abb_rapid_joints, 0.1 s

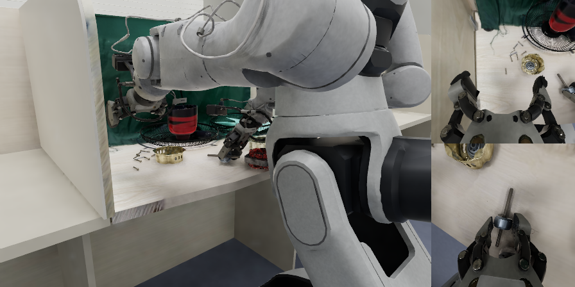R joints -102 -83 48 -111 -90 21 55, 252 36 23, 47 34 -82, 37 -91 -17, 41. L joints 128 -76 -98 -136 74 -4 -34, 318 281 157, 81 -10 -58, -12 -99 -1, 119. Camera -380 590 298, 74 -61 -27, -63 -77 1
T_ROB_R: MoveAbsJ [-101.9,-82.8,47.5,-111.1,-90.1,20.8,55.3], vmax, fine, tool0;
T_ROB_R: g_MoveTo 41.4;
T_ROB_L: MoveAbsJ [128.1,-76.5,-98.2,-135.5,73.5,-3.8,-34.2], vmax, fine, tool0;
T_ROB_L: g_MoveTo 119.2;

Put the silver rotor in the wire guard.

T_ROB_R: MoveAbsJ [-101.5,-83.1,47.4,-112.3,-90.8,20.7,57.5], vmax, fine, tool0;
T_ROB_R: g_MoveTo 12.4;
T_ROB_L: g_MoveTo 120.2;
